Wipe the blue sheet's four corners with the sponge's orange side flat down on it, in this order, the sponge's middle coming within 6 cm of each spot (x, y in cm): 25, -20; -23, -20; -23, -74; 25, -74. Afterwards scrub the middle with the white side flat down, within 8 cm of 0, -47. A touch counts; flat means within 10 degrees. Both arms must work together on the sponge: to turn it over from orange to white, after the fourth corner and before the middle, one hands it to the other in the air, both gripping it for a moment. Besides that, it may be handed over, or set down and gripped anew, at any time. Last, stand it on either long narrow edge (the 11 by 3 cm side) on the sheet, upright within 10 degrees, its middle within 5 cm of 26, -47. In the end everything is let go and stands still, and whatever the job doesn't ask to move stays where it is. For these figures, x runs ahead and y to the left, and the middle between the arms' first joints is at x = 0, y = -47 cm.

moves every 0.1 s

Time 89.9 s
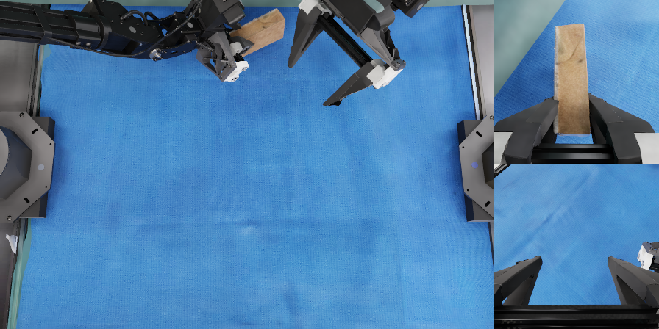C577 R523644310440565454437498578068 L503687352568566533545498411020

L498526509
L499524507
L499516506
L498509505
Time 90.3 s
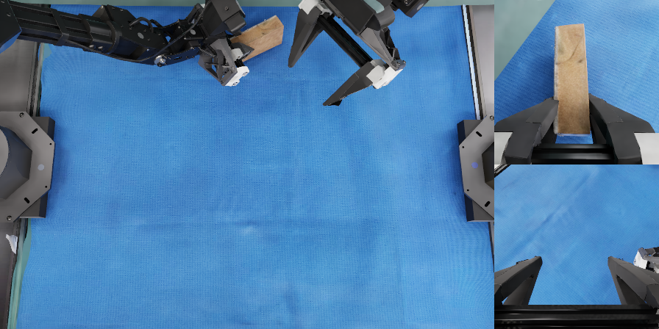C577 R523644310440565454437498578068 L503693353568566533545498411020

L498505505
L498504505
L498504505
L498504505
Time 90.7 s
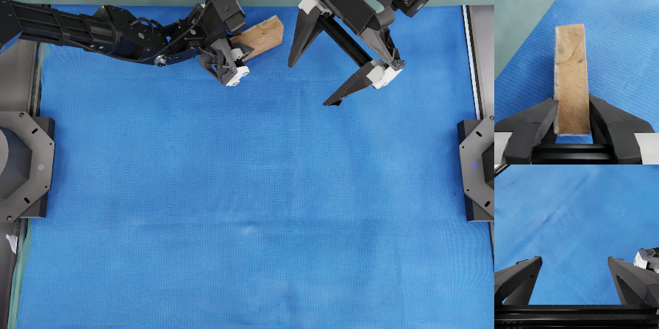C577 R523644310440565454437498578068 L503693353567566533545498411020

L498503504
L499502502
L499502501
hold
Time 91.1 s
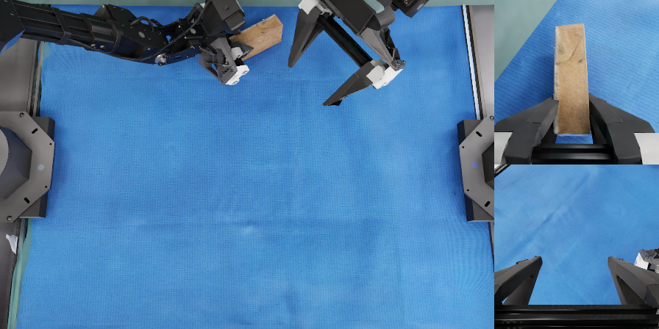C577 R523644310440565454437498578068 L502694354567566533546498411020

hold
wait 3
L500500500500500500527
L500499500500500500527
L500500499500500500518
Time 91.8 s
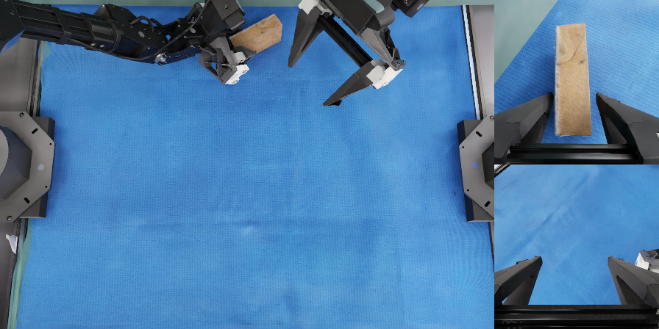C577 R523644310440565454437498578068 L502694354567566534546498411044

hold
hold
hold
hold
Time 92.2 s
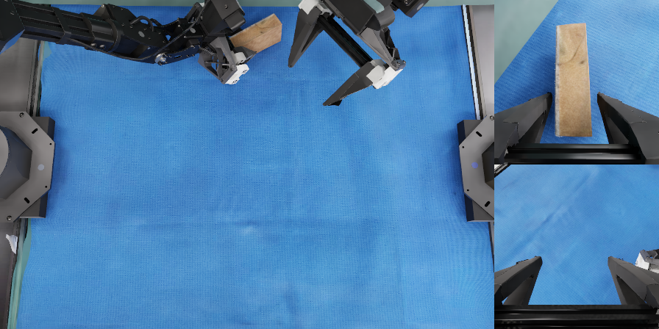C577 R523644310440565454437498578068 L502694355567566534546498411045

L493494495500500500523
L485490491500500500523
L469478482500500500513
L458467475
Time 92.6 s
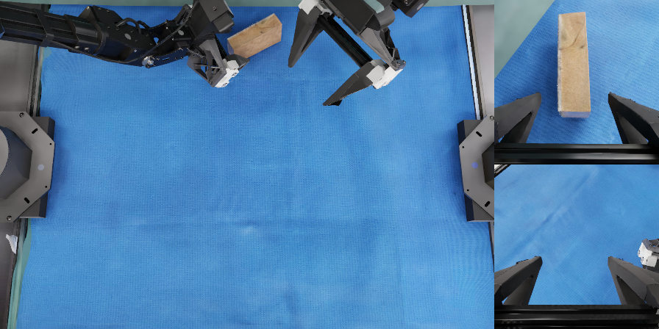C577 R523644310440565454437498578068 L496690351567567534547498412068

L461469477
L468478481
L481490488
L490496493
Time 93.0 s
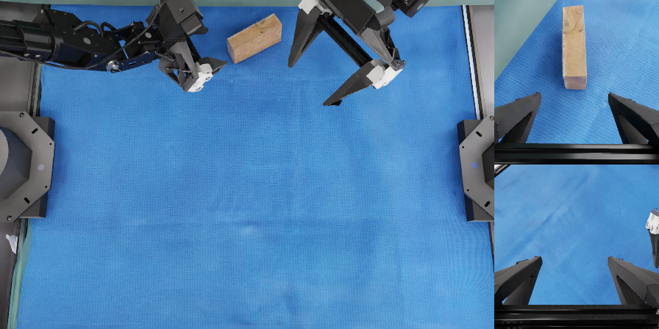C577 R523644310440565454437498578068 L487683347567566534546499411068

L494500496
L496501497
L496501497
L496501497
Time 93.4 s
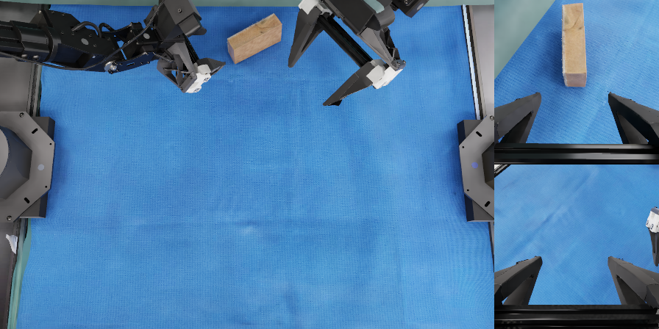C577 R523644310440565454437498578068 L486683346567566534546499411068

L498500498
hold
hold
hold
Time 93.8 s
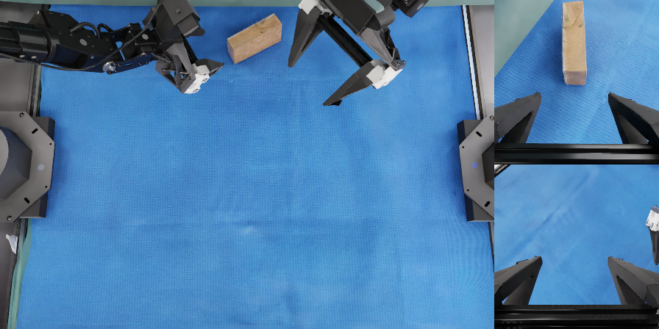C577 R523644310440565454437498578068 L486683346567566534547498412068

hold
hold
hold
hold
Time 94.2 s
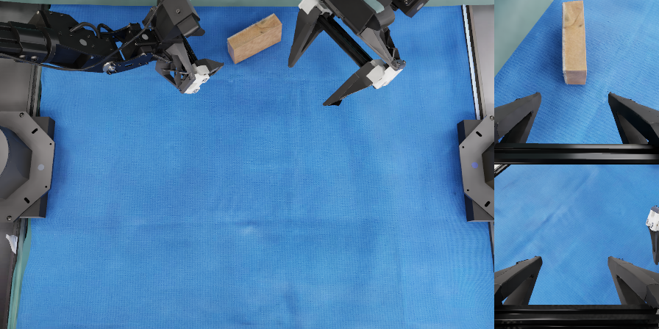C577 R523644310440565454437498578068 L486683346567566534547498412068

hold
hold
hold
hold
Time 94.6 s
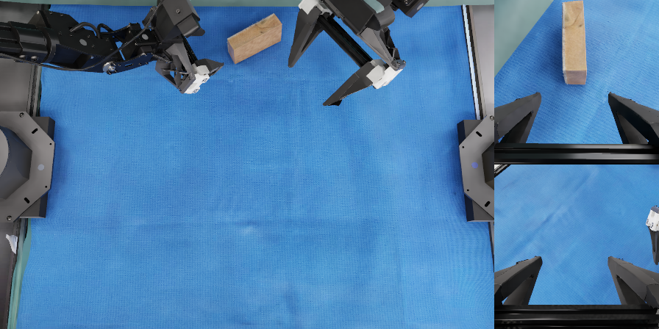C577 R523644310440565454437498578068 L486683346567566534547498412068

done
